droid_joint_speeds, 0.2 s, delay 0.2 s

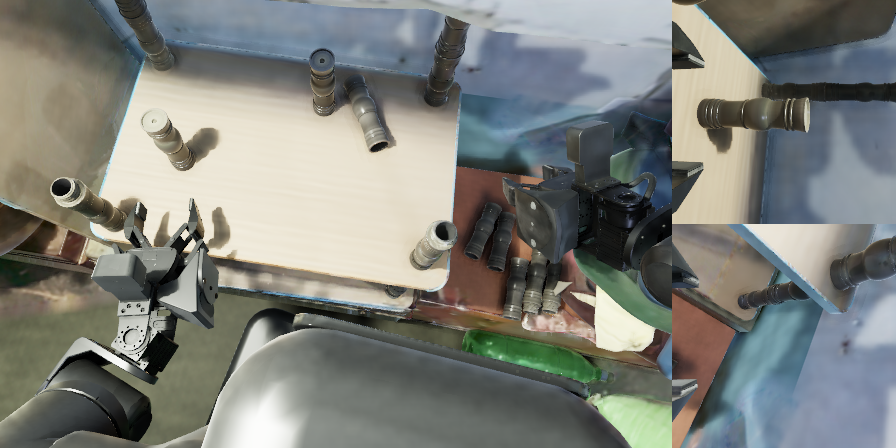R joints -25 -61 43 -112 -72 43 -13, 491 -226 329, 60 33 -73, 49 -87 0, 67. L joints 62 26 5 -137 22 -6 30, 305 334 381, 95 25 -17, 26 -97 0, 72. Camera 129 30 1038, 29 6 -95, 20 -98 0

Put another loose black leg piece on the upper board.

[0.25, 0.41, 0.07, 0.39, -0.13, -0.02, -0.75, 0.35, 0.00, 0.00, 0.00, 0.00, 0.00, 0.00, 0.00, 0.32]
